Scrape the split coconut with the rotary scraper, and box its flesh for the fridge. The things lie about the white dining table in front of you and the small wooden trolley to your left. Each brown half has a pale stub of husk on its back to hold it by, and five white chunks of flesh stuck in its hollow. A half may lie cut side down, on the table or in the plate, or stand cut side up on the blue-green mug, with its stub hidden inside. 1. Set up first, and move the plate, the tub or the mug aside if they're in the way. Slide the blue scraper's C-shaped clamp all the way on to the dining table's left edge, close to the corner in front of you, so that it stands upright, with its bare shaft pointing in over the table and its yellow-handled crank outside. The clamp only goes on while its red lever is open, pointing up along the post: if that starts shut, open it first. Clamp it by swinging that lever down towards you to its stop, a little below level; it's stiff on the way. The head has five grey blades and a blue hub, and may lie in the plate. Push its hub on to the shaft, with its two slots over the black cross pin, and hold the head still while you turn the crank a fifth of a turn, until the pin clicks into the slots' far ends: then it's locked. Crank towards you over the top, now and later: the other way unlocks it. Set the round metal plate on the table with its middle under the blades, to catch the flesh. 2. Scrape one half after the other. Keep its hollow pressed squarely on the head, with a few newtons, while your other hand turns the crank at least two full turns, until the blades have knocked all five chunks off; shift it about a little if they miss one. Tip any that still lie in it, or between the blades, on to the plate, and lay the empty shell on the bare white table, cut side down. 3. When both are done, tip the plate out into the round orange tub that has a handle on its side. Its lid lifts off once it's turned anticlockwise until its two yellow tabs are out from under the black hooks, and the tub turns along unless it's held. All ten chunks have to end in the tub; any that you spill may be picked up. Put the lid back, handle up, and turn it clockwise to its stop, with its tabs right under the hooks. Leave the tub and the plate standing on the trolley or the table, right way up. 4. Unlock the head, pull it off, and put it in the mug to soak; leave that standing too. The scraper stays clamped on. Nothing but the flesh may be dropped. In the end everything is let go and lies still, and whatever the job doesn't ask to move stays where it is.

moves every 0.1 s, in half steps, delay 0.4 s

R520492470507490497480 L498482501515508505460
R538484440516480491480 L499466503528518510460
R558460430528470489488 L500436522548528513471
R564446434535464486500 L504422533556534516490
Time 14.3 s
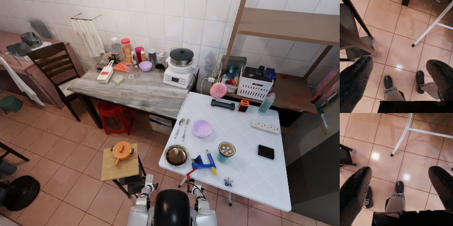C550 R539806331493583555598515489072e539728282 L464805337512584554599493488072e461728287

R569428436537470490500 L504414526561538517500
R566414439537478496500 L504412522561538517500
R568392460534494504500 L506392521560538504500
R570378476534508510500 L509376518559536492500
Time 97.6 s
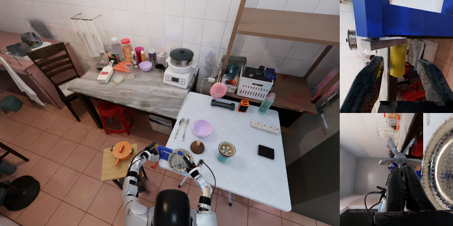C550 R518731355450501587502600500003e538731272 L473740381548535581488593467043e446713301

R461478494508486503498 L503496501
R461478494508486503498 L501498502
R500500500500500500498 L500500500
hold
R496496500
R487488499505496502498
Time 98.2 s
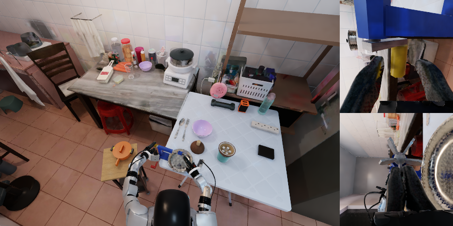C550 R518731355450501587502600500003e538731272 L473740381548535581488594467043e446713301

R480486499505494502498
R480484497505494502498
R478482498505494502498
R478482498507492501498
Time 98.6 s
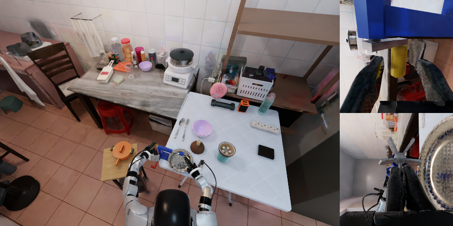C550 R520733355452503588503600498003e538731272 L473740381548535581488594467043e446713301

R478480498507492501498
R476480499507492501498
R476480499507492501498
R476480499507492501498
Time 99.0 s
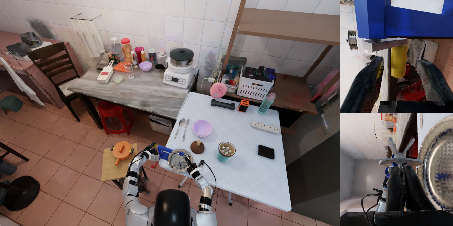C550 R520733355452504588503600497003e539731272 L473740381548535581488594467043e446713301

R478478498509492501498e505500502
R483472496513492499498e525496499
R486468493517490500498e551492493
R486472486516488502498e565486489
R484482483512488504498e561484491
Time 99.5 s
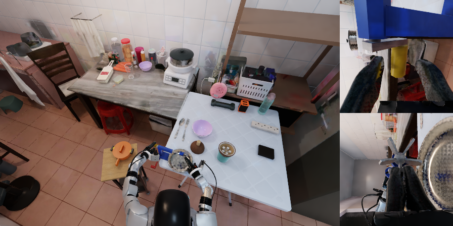C550 R521733355452504588503600497003e540731272 L473740381548535581488594467043e446713301

R483490483507490506498e542486492
R478490489503492507498e518494497
R478488494503494507498
R480486497504494505498
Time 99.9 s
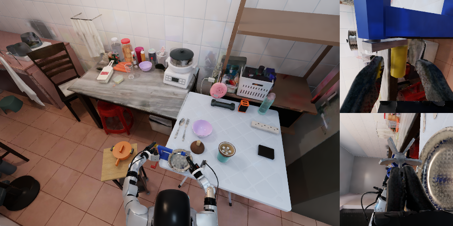C550 R523732354451501587507600503003e547729270 L474740381548535581488594467043e446713301

R481488497503494503498
R481486497503494503498
R481486497503494503498
R481486497503494503498
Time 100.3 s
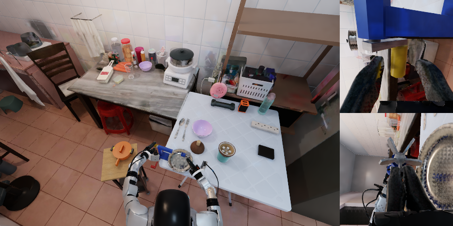C550 R523732352450500586506600503003e552728269 L474740381548535581488594467043e446713301

R481484497506494504498
R481484497506494504498
R481486497506494504498
R481488497503494503498
R481488497503494503498
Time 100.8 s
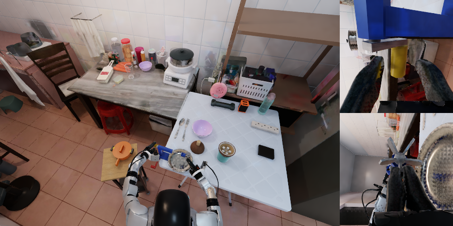C550 R523733352450501586506600503003e552728269 L474740381548535581488594467043e446713301

R481488497503494503498
R481486497505494502498
R480486497505494502498
R473482496505492502498 L501496502500500500460
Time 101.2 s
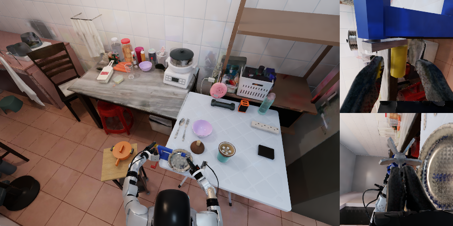C550 R523732352450500586505600503003e552728269 L474740381548535581488594467043e446713301

R464480497506490504498 L503494501500500500460
R461476498506488504498 L503494501500500500470
R461476498506488504498e471510509 L503494501500500500481
R464478497506490504498e468510506 L503494501501500497481
R471480497506492504498 L503494501501500497481
R481482497504494500498 L503494501
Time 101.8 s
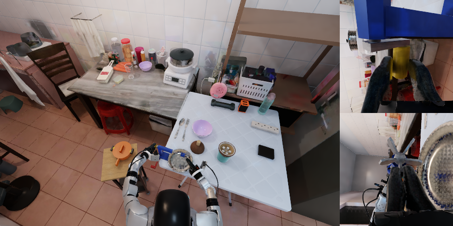C550 R522732352449499586505600504003e552728269 L474740381548535580487593467020e446713301

R480482497505494502498 L503494501
R480482497505492502498 L503494501
R480482497505494502498 L503494501
R479484496505494502498 L503494501
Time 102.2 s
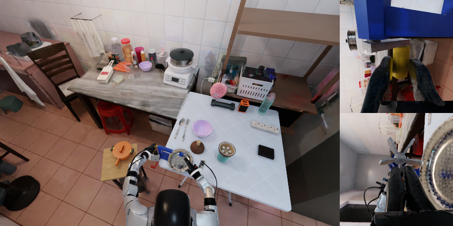C550 R520731353448499585504600504003e548729270 L474740381548536580487593466020e446713301

R480482497506494504498 L503494501
R480482497506494504498 L503494501
R480484497506494504498 L503494501
R480484497505494502498 L503496501
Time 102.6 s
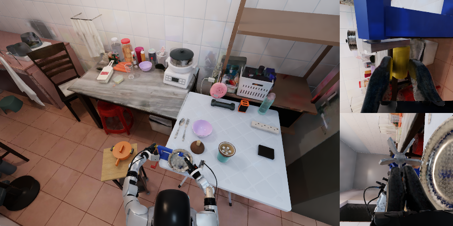C550 R520731353447499585504600504003e548729270 L474740381548536580487593466020e446713301

R480484497505494502498 L503496501
R480484497505494502498 L503494501
R480484497505494502498 L503494501
R480484497506494504498 L503494501
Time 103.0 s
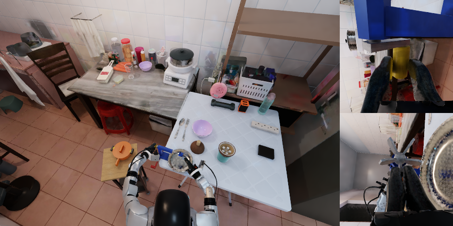C550 R520731353447499585504600504003e548729270 L474740381548536580487593466020e446713301

R477480496506494504498 L503494501
R475478497506494504498 L503494501
R473478498506492504498 L503494501
R473482498506492504498 L503494501
R471482498506492504498e475506508 L514482507
R470484499506494504498e471506507 L527468513
R470484499505494502498 L526462518
R477486501504494499498 L527458519506504498490
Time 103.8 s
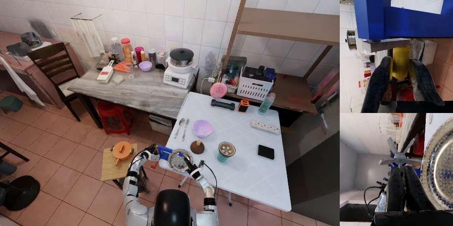C550 R519730353447498585504600504003e547729270 L473740381548536580487593466020e446714301

R470484499504492500498 L527452519507506497490
R470482499507492501498 L526452516506508498490
R468482500507492501498 L523466504500508500490
R468482500506492504498e477504507 L519474499498506501490
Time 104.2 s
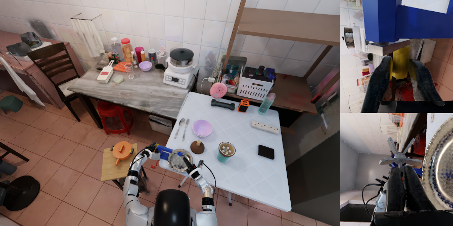C550 R518730353447498585503600504003e544730271 L474738383545538581487592464020e447713302

R468482500506494504498e475504508 L517466495
R470482499505494502498 L517468493
R473482498506492500498 L517472493502506499490
R473482498507492501498 L516478491502506499490
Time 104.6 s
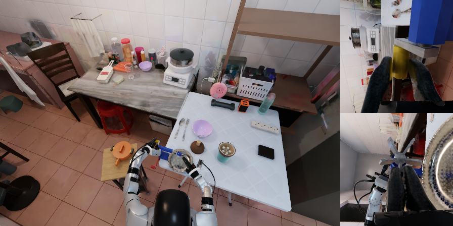C550 R517730354447498585504600505003e543730271 L475730386545536582488593466020e447711304

R473482496505492502498 L513478490504506499490
R473482496505492502498 L513480490504506499490
R473482496505492502498 L510488492504506499490
R473482496505492502498 L507494491
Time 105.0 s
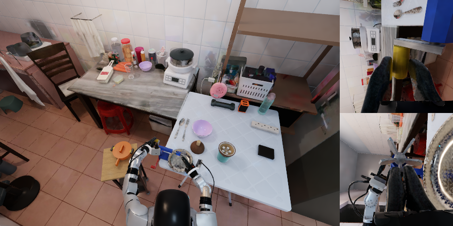C550 R516730354447498585503600504003e541731272 L475727385545537581488593465020e446711303

R473482496505492502498 L503498490
R474482495505492502498 L503500492
R474482495505492502498 L505504496
R473480496505492502498 L506504498
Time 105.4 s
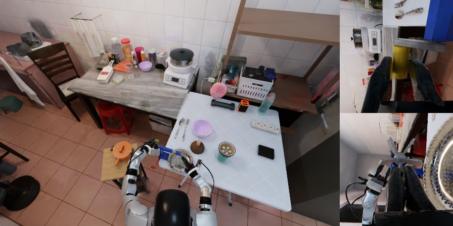C550 R516731354447498585504600505003e541731272 L474725383546535582488593466020e445712302

R474482495505492502498 L506504498
R474482495505492502498 L506504498
R474482495506492504498 L506504498
R474482495506492504498 L506504498
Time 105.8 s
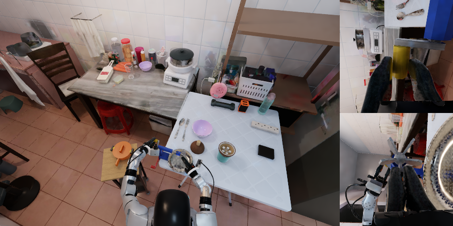C550 R516730354447498585504600504003e541731272 L474725383547534581488594468020e444712301

R474482495506492504498 L506506498
R474482495506492504498 L506504498
R474482495505492502498 L504504499
R477482496505494502498 L504504499
R480482497505494502498 L504504499
R481482497505494502498 L503504497
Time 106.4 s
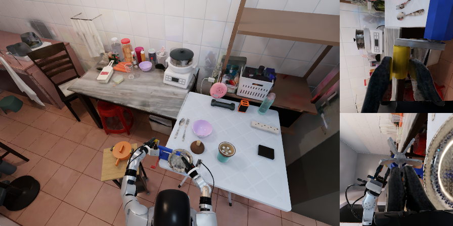C550 R515730354447498585504600505003e541731272 L474724383547534582488594468020e444712302

R481484497505494502498 L505504496
R481482497505494502498 L504504499
R481484497505494502498 L504504499
R481484497506494504498 L504504499
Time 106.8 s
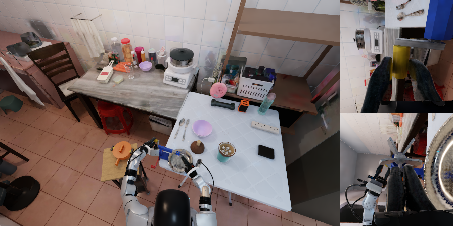C550 R515730354448498585504600504003e541731272 L474725383547534581488594468020e444712302

R481484497506494504498 L504504499
R481482497506494504498 L503504497
R481484497505494502498 L503504497
R481484497505494502498 L504504499
R480484497507494501498 L504504499
R476484499507494501498 L503504497
R474484500507494501498 L503504497
R472486500505494502498 L503504497
R470486499505494502498 L504504499
R465486499505492502498 L504504499
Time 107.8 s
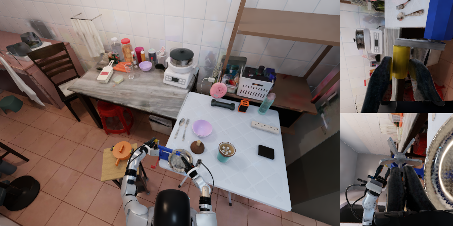C550 R515730354448498585504600505003e541731272 L474725383547534581488594468020e444712302

R462486498505492502498 L503504497
R460486497503492501498 L503504497
R461486498503492501498 L504504499
R462486498503490501498 L504504499
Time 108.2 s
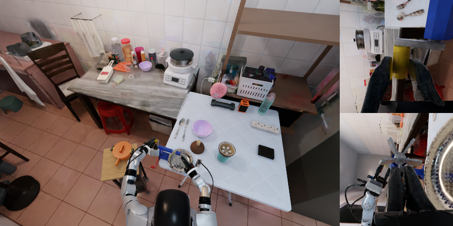C550 R515730354448497585504600506003e540731272 L474725383547534581488594468020e444712302

R463484500503490503498 L509492494
R463484500503490501498 L516482491
R463486500504490500498 L510480483
R462486498504488500498 L507482476
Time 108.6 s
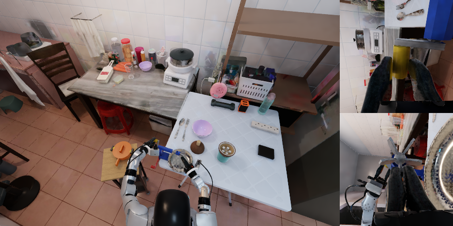C550 R515730354449497586504600506003e540731271 L474725383547534581488594468020e444712301

R462484496503488503498 L506484467503506497490
R461484494503488503498 L506488465504508499490
R458484493503486503498 L505496464502508499490
R458484493503486503498 L505504464501508502490
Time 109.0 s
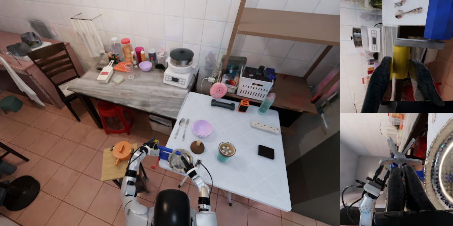C550 R515731355450497587505600506003e540731271 L473724381545536582488593465020e443713300

R458486493503486503498 L503514464501506502490
R458486493503486503498 L503522464499506503490
R458486493503486503498 L504522473497506503490
R458484493503486503498 L506524476495506504490
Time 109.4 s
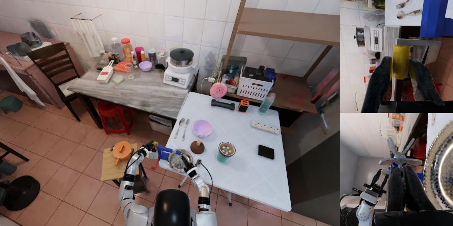C550 R515731355451497587505600506003e540731272 L471722376546533583490594468020e441715295

R458484493503486503498 L504526479494504502490
R463484493503486503498 L504520483494504502490
R465484493503486503498 L503512492493504505490
R469484493503486501498 L505508496493504505490
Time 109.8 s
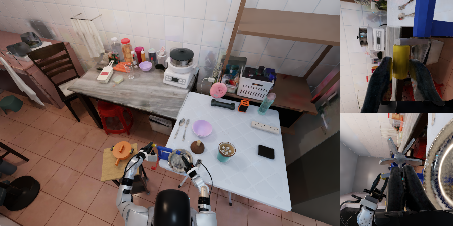C550 R515731355451497587504600506003e540731272 L471722373546531583491595470020e439717292

R471484492503486501498 L503506497493504505490
R476484493504486500498 L503504501495504504490
R482484492505488502498 L504502505497504503490
R480484493505488502498 L501502504
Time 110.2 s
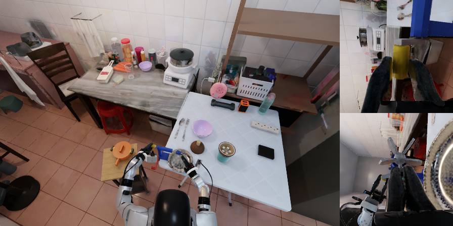C550 R515731355451497587504600506003e540731272 L470723372546531583491595469020e439717291

R480484493504490505498
R478484494506490504498 L501504497
R478484494505490502498 L501504497
R478486494505490502498 L501504497
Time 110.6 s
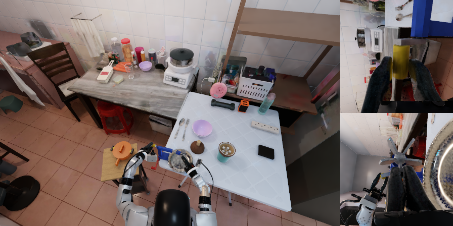C550 R516731355449498586505600505003e541731272 L471723373547533582489594468020e439716292

R478484494505492502498 L501504497
R478484494505492502498 L501504497
R478484494505492502498
R478486494505492502498 L501504497
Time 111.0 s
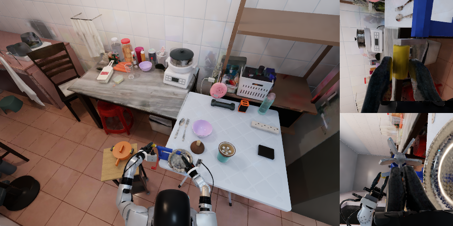C550 R516731355449498586504600505003e541731272 L471723373547534582489594468020e439716293

R478486494505492502498
R478486494505492502498
R478484494505492502498
R478484494505492502498
R480486493503492503498
R480486493503492503498
R480486493503492503498
R480486493505492502498
R480486493505492502498
R480486493505492502498
R480486493505492502498
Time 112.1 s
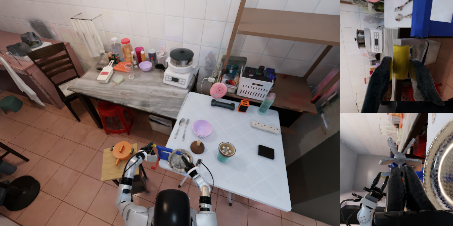C550 R516730355449498586505600505003e541731272 L471723373547534581489594468020e439716293

R480486493505492502498
R480486493505492502498
R481488495505492502498
R483488494503492503498
R483488494503492503498
R483488494503492503498
R483488494503492503498
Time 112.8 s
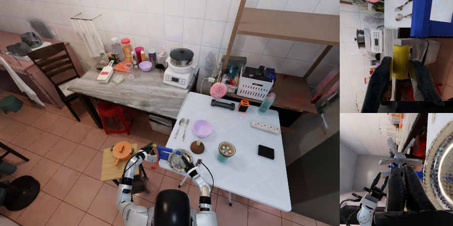C550 R516730355449498586505600505003e541731272 L471723373547534581489594468020e439716292

R483488494503492503498
R483488494503492503498
R483488494503492503498
R483488494503492503498
R483488494504492505498
R483488494504492505498
R483488496504490505498 L505508491
R484488498504486505498 L510516481
R486488497504482505498 L507520476
R486488497504482505498 L505524474
R484488498504484505498 L504532473
R484488498504484505498 L504538473
R483488496504486505498 L504542477
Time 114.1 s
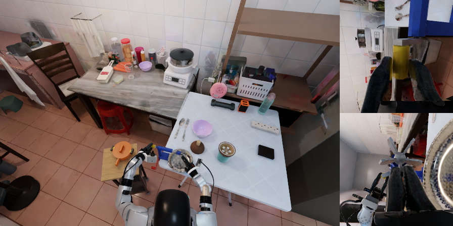C550 R516730355447498585505600506003e542730273 L470723372546533582489594469020e439717291

R481488497502490506498 L507536484
R481488495502492506498e485502506 L510534492
R479488496501492504498 L511542496
R479488496503492503498 L512540502497504499490
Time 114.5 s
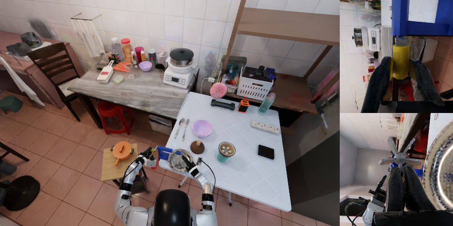C550 R516730356442497581505600507003e545729275 L469729367545534582488594467020e438719286

R477488496503492503498 L513536506496506500490
R477488496503492503498 L510522509496506500490
R479488496503492503498 L506512510
R479488496503492503498 L505506507
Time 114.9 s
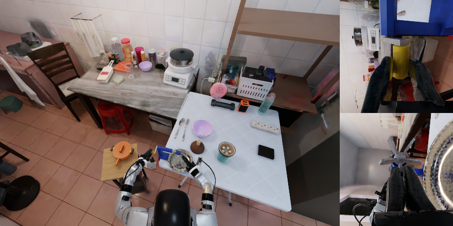C550 R516730356442497581504600506003e544729275 L469734367545533583489594469020e439720285

R477488496503492503498 L505502502
R475488497503494503498
R475488497503494503498
R473486498503494503498
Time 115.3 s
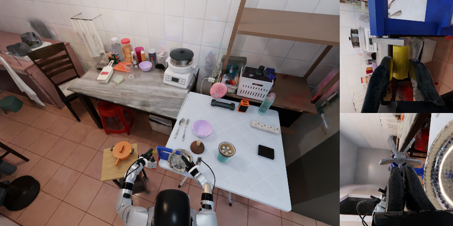C550 R515730356441497581504600506003e543730276 L469737369546534582488594467020e439719287

R473488498503492503498
R473488498504492505498
R473488496504492505498
R473488496504492505498
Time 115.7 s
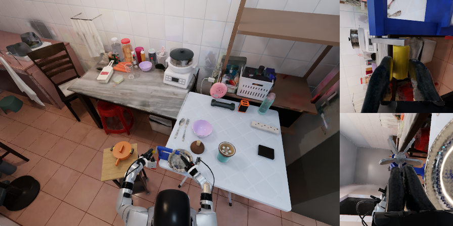C550 R514730356441498581505600506003e542730276 L469737369547535581488594467020e439719288

R470488495503492503498
R470488495503492503498
R470488495501492504498
R470488495501490504498
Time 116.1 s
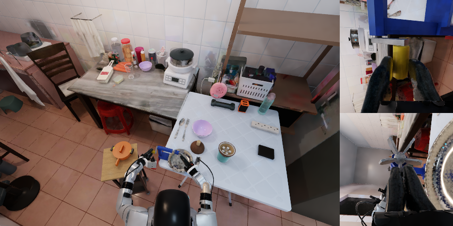C550 R513730356442497581505600506003e542730276 L469737369547535581488594467020e439719288

R470488495502490506498
R470488495502490506498
R470488495502490506498
R470488495502490506498
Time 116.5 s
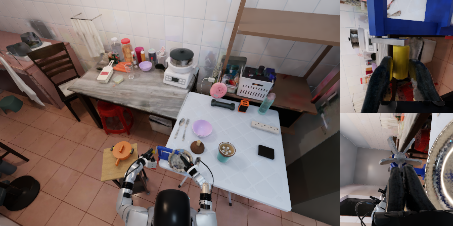C550 R513730356442497582505600507003e542730276 L469737369547535581488594467020e439719288

R472488494502490506498
R473488496502490506498
R471488497502490506498
R470488495502490506498
R470488495501490504498
R470488495501490504498
R470488495501490504498 L511508500
R471488497501490504498 L519516499
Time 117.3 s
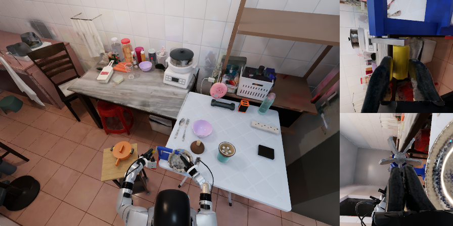C550 R513730356442497582505600507003e542730276 L469737369547535581488594467020e439719288

R470488495502490506498 L521516509
R472488494502490506498 L520514518
R472488494502490506498 L523510525
R472488494501490504498 L524502529
R473488496501490504498 L525492531
